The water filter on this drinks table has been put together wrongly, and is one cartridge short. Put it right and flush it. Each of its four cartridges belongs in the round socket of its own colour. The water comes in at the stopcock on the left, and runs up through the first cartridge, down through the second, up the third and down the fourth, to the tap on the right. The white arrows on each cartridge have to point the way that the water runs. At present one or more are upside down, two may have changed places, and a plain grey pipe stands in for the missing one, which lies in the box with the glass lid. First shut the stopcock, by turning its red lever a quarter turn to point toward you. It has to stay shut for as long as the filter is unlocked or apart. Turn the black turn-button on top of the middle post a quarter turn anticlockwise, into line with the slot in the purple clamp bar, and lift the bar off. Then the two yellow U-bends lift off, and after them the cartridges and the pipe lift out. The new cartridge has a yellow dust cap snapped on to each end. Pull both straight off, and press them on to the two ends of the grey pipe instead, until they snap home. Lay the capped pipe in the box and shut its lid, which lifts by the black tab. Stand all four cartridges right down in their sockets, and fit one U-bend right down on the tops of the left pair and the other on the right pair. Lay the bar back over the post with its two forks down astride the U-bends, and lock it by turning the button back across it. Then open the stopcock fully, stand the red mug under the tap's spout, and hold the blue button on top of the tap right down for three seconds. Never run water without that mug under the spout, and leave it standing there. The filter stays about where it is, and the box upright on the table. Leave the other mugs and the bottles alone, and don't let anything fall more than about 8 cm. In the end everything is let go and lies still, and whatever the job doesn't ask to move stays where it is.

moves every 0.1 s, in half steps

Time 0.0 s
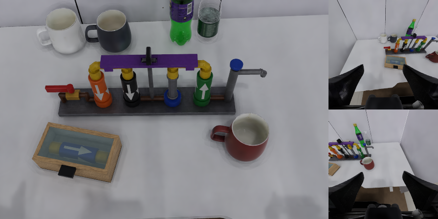C558 R576617287499550586600501501100 L423613293505550586600500495100

R490498516494494503460 L501504513496504507460
R477498531490488507460 L504508524492508511460
R462496552484482510460 L506514540487514518460
R451492567480480511467 L509516548485518521464
R456490558484484510480 L509516542486516517477
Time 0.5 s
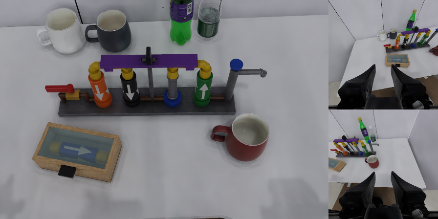C558 R570618294487559580599507511036 L424615298505557582599510487035

R451488558486486509493 L509514542487518516491
R448490561486488506500 L510516544487518516500
R442490569484488504500 L511518548486520517500
R456490550492490503500 L507512535492514514500
R453490547492494503500 L507510535493514513500
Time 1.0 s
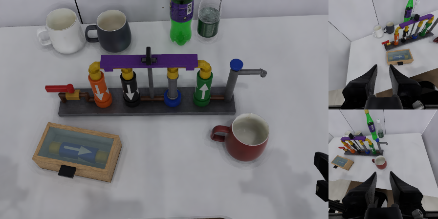C558 R560617304478567571597513518032 L425618305506565575595519475030

R449494554490496499500 L509512540490516513500
R439494564487496499500 L510514547489520514500
R456494550494498500500 L509506537494516511500
R455494548494498500500 L509504540493518510500
R448496553493498499500 L507508544490518510500
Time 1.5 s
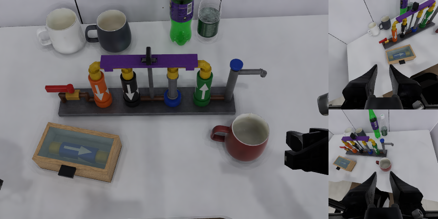C558 R551617313476572565597514519032 L426622312508572568589525463030

R435498562492498497500 L509512551490522513500
R453498547494500497500 L507506538494514509500
R452498545496500496500 L506508540494514509500
R444500551494500494500 L507510544492518509500
R434502558494502494500 L509514551489524514500
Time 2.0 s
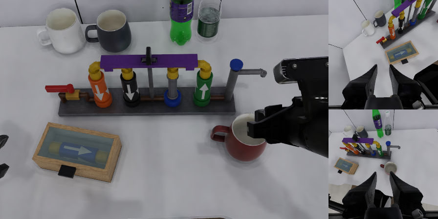C558 R540617323478577560597514519032 L427625319510579561581529449030

R431504561494504494500 L509516554489524514500
R430506562496504493500 L507518555489522511500
R431504561496504493500 L507520555489524511500
R432506560496506493500 L509522554489526511500
R432510557496506490500 L507522555489526511500
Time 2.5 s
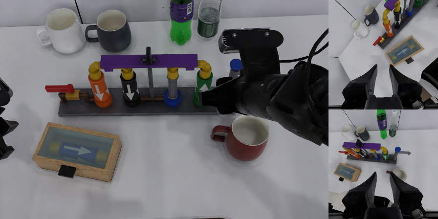C558 R525618335482580557598511515032 L428630329512586550568530433030

R432512557496506490500 L507522555489526509500
R434512555497508492500 L507524555489526509500
R434512555499508490500 L509524554489526509500
R434512555500510492500 L507526552489526509500
R434514555500510492500 L507528549487526507500
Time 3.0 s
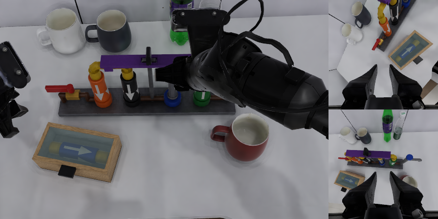C558 R510620346489582556599507510032 L429635340513590541552529419030

R434514555501510493500 L507530549484528507500
R437514553503510492500 L507530547484528507500
R437516553504510493500 L509536551484532507500
R437516553504510493500 L509540557483536509500
R455514540503508494500 L509532542486528506500
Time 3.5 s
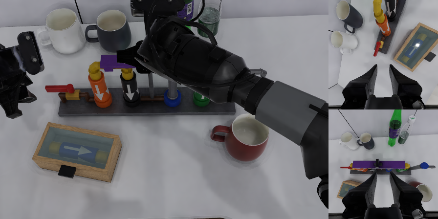C558 R495623357494581558600504504032 L429641351515595529532523408030

R468512530503506494500 L507532541486528506500
R475510523503506494500 L507530541487528504500
R479508521504504496500 L507530538489526506500
R487506513 L506528531489524506500
R496506507 L506526525490522504500
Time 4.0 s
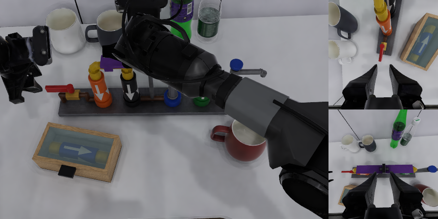C558 R490625361496580560600504502032 L430646360515597521515519403030

R500504506 L506522520492518503500
R501504504 L506520517492516503500
R501504504 L506516511493514501500
R501504504 L507514510494512503500
R500504503 L506514508494512503500
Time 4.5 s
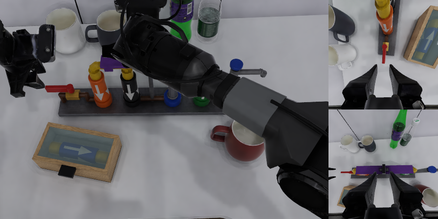C558 R490625361497580560600502501032 L430649364515597517507516402030

L507516510494512503500
L506516508493512501500
L507512504494508500500
L507508499494506500500
L506506497
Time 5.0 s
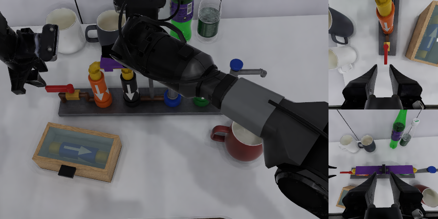C558 R490625361498580560600502501032 L430650366515598515502515401030

L506506497
L506506497
L506508497
L506506497
L503504497
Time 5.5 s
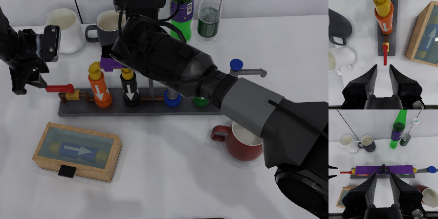C558 R490625361498580560600502501032 L430651366515598513501513401030

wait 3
L507516499
L513532496
L514542497499500499482
L511546500500500500482
L507542504501498499491
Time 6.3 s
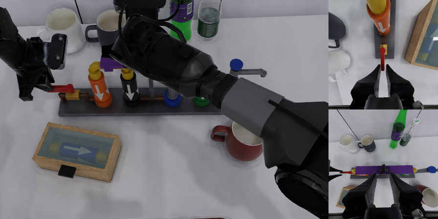C558 R490625361498580560600502501032 L432657365515598511500511401013

L507540507
L506526506
L504518501
L503508497501490499500
L501502496500480497500
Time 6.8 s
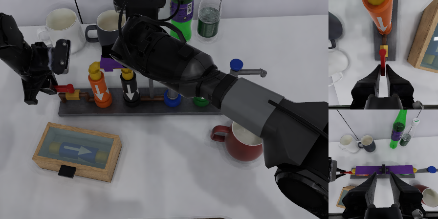C558 R490625361498580560600502501032 L433661365515598512501512401013

L501502493501468496500
L501500487501460496500
L503500483500454494500
L501498482500452494500
L504498482500450494500
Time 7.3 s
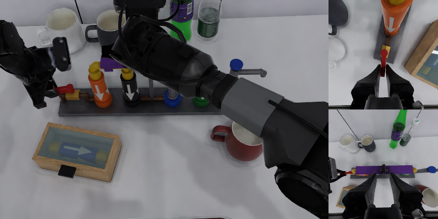C558 R490625361498580560600502501032 L433662363514598515528511405013

L506498480500450494500
L508498480500450494500
L508498480500452494500
L510498482500452494500
L510498482500450494500
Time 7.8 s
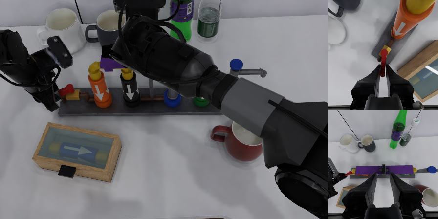C558 R490625361498580560600502501032 L434662360510598519558509419013

L513498482500450494500
L514498483501450493500
L514498486501450493500
L514498486501452493500
L516498487503452494500
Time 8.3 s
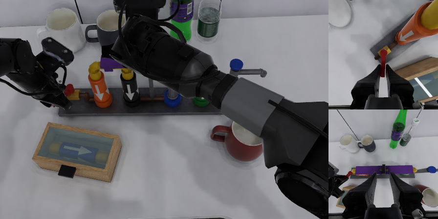C558 R490625361498580560600502501032 L437662358506598521582507443013

L517496489504452493500
L516496490504450493500
L517496491504450493500
L518496493504450493500
L518496493504450493500
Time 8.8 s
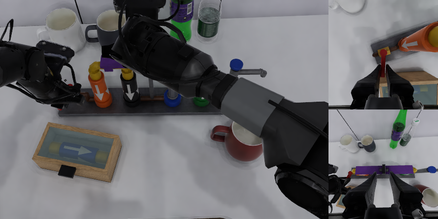C558 R490625361498580560600502501032 L440662356501597523596505473013

L518496496504452493500
L518496496504452493500
L517496497504456493500
L516496499506460494500
L513496499504470496500
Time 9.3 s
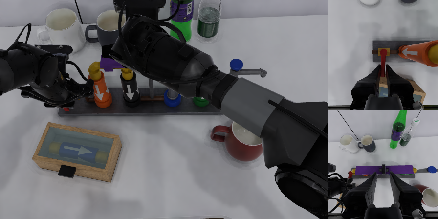C558 R490625361498580560600502501032 L443662356497597525600503503013

L511498500504476496500
L508498500503486497500
L507498501503492497500
L508498500
L508498500
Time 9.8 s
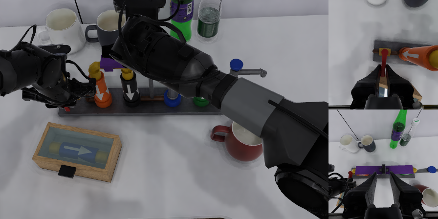C558 R490625361498580560600502501032 L443662356495597525599502511013

L508498500
L508498500
L508498500
L507498501
L507498501
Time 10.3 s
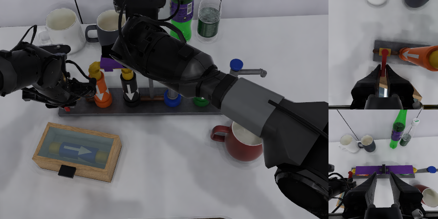C558 R490625361498580560600502501032 L443662356495597526599502511013

L507498501
L506498500
L506500500
R503510511 L506500500501500499515
R507522521500502500500 L506498500501500499515
R506528528500502500481 L500500500500500500508
R504530530501502501481 L493500499
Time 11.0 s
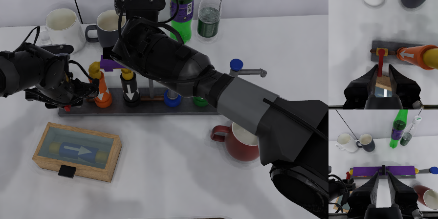C558 R491629363499580559600501501018 L444661356496596527599501510027

R503526528501502501491 L491484494
R499518524 L491472492
R500514520 L490464490
R500506514 L490464490
R500500511 L490470493
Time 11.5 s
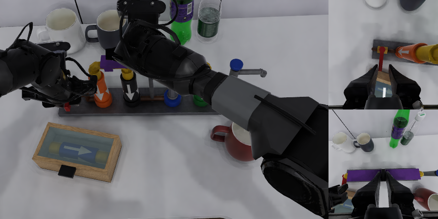C558 R491633366499581559600501500013 L445657354497596526599500512027

R501498510 L490474496
R500498508 L490474499
R501498507 L490476499
R501496507503490503500 L490482501
R500496506504480501500 L489488503
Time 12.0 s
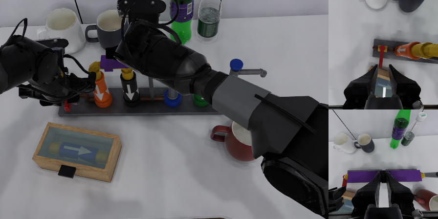C558 R491633367498580560600502502013 L445654353497596526599500512027

R500496503507468499500 L489492503
R499492499507460499500 L490492504
R496490496508454500500 L490492504
R496490496508452500500 L489492503
R496490496508452500500 L489494503
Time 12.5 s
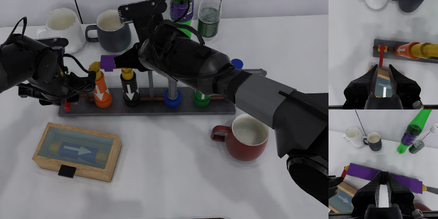C558 R490634367481578560595500530013 L445653353496597526599501511027

R496490496511450500500 L492496503
R496490496511452500500 L494498503
R496490496510452501500 L494498503
R499490496510456501500 L496500501
R499490496510458501500
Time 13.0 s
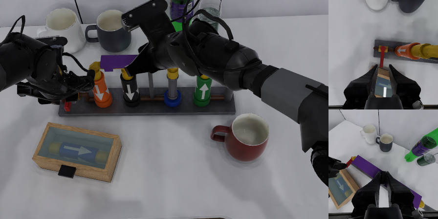C558 R490634367462575555581498559013 L444653353496597526599501511027

R497490494508462503500
R499490496508462503500
R499492496508464503500
R500492494508464503500
R499492493508462503500
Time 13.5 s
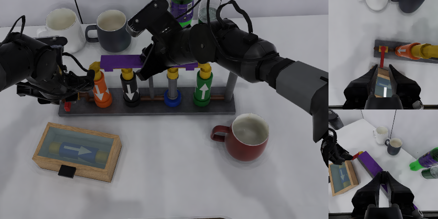C558 R489633367448572546562496578013 L444653354496596526599501511027

R497492494508458503500
R497492494508456503500
R497494494509454506500
R496494493509452506500
R496492493509450506500
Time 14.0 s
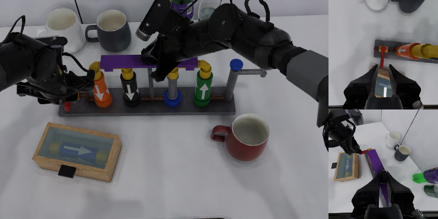C558 R489633367434568531536492593013 L444653354496596526599501511027

R496492493507450507500
R496494493507450507500
R496492493509450508500
R496492493507452510500
R496492493506456508500
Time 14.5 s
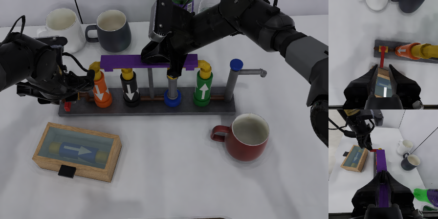C558 R489633366424565510503488599013 L444653354496596526599501511027

R496492493506460508500
R496492493504466507500
R497492494503472508500
R497492494501484507500
R496492496503492506500
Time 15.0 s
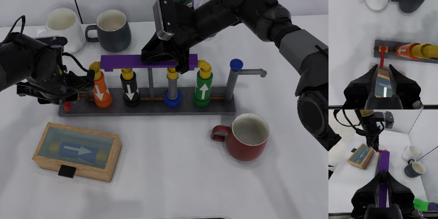C558 R489633366422563497486487598014 L444653354496596526599501511027

R497492497503494506500
R496492499503496506500
R497492497503496506500
R497494497504496504500
R499494499
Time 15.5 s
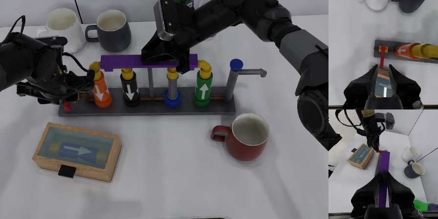C558 R489633366421562496484486598015 L444653354496596526599501511027

R499494499
R499494499
R499496499
R499496499
R499496499
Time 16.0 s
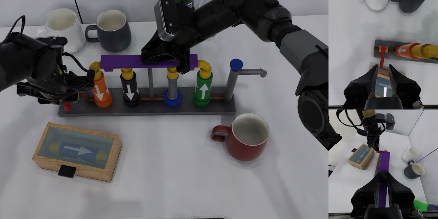C558 R489633366421561496484486598015 L444653354496596526599501511027

R499496499
hold
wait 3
R500498500500500500530
R500498500500500500530
R501500501497502500517
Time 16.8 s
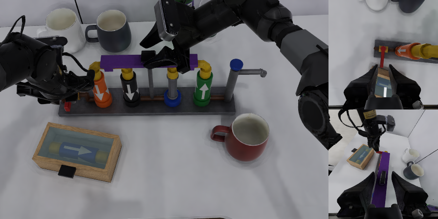C558 R488632366420560496483484597043 L444653354496596526599501511027

hold
hold
hold
hold
R497504500499510501500
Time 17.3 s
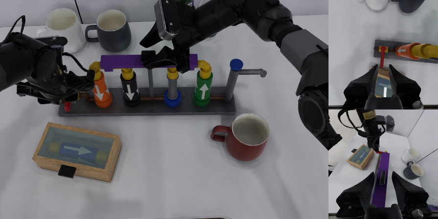C558 R488632366420560496484485598044 L444653354496596526599501511027

R496506499500518503500
R496510501501522504500
R494512503503524506500
R494522500501516504500
R496530499501508501500
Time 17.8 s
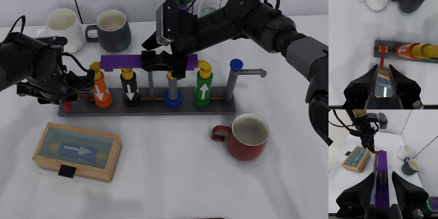C558 R488634367419558508499485599044 L444653354496596526599501511027

R497524500
R497514497
R497510497
R497510497
R496510496500500500472
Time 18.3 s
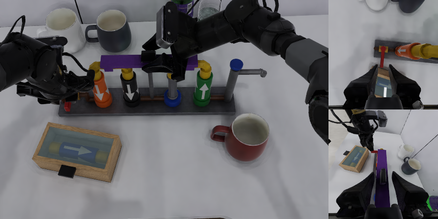C558 R488635367419558509500484599044 L444653354496596526599501511027

R497510497500500500472
R497510497501500499486
R499508499501500499488
R499508499499500499488
R499508499499500499488
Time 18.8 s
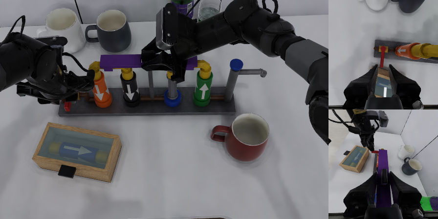C558 R488635366419558509499484599030 L444653354496596526599501511027

R500494497
R500482497
R500472497
R500462497
R501454499
R501446499
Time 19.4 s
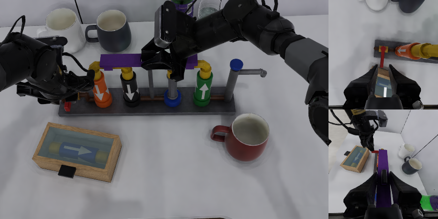C558 R488634366420560508500486599030 L444653354496596526599501511027

R501436499
R501432499
R501442499
R501454499
R501464499
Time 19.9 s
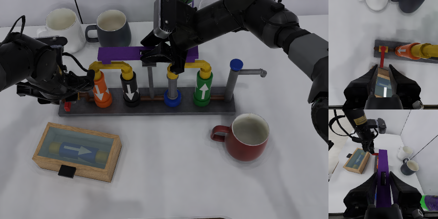C558 R488629366420560508500486599030 L444653354496596526599501511027

R501468499
R501468499
R501474499
R501486499
hold
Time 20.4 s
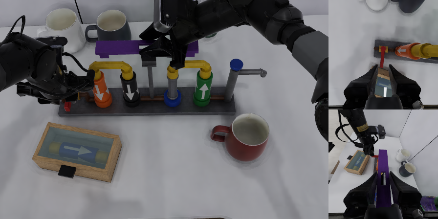C558 R488625366419558509499484599030 L444653354496596526599501511027

R503504500
R501504501
R501504501
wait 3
R516498504500510497490
R528492508500518494490
R545486511500530492490
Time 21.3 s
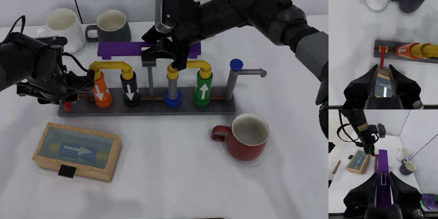C558 R490624365421560511503485599030 L444653354496596526599501511027

R558482515501538490490
R571488517503544486490
R576494517504546484490
R581504518506548483490
R582510520508548483490
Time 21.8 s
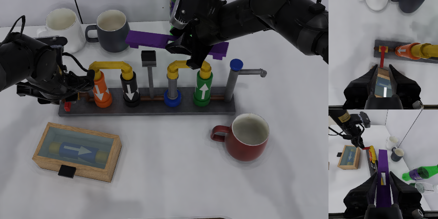C558 R504622367434568533528482594030 L444653354496596526599501511027

R586514521511548483490
R589518521513548484490
R593520522516546484490
R595520521518544484490
R569512518514530489490
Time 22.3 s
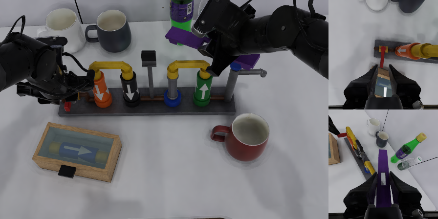C558 R521627369456571555552470580030 L444653354496596526599501511027

R569512518516528490490
R574516517518528490490
R575516515517528491490
R579518517518526493490
R582518517520524494490
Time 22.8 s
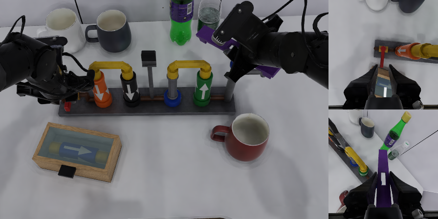C558 R536632371472569567563461567030 L444653354496596526599501511027

R585520517521524493490
R586524515520522494490
R582524514520518497490
R581524512520516500490
R555514510516510501490
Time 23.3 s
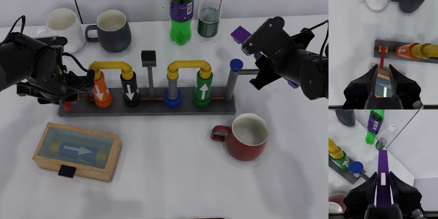C558 R554638373485563576571453552030 L444653354496596526599501511027

R552520510511506506490
R557532508509502508490
R565546505507502510490
R542540503504500507490
R538542501501496510490
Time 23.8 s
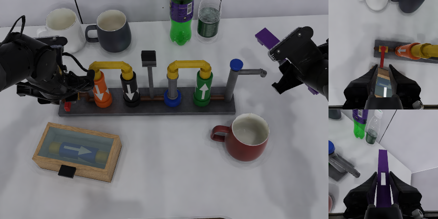C558 R567643374487559580575453546030 L444653354496596526599501511027

R544546501501494516490
R552556498500494520490
R534546497499494516490
R531546494496492518490
R537550494496490521490
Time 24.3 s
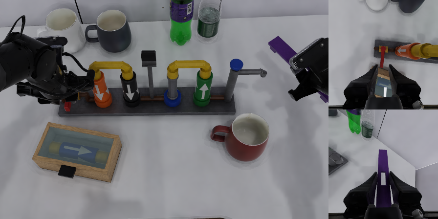C558 R577652374481558579579461548030 L444653354496596526599501511027

R547558493494486525490
R531542497496490518490
R530540496496488521490
R531542494496486524490
R533542493494486525490
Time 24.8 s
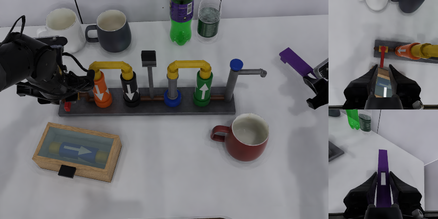C558 R588662374469558576581474553030 L444653354496596526599501511027

R528544489493488521490
R518540490494488520490
R507530493497490514490
R497528494499492510490
R493526496501494507490
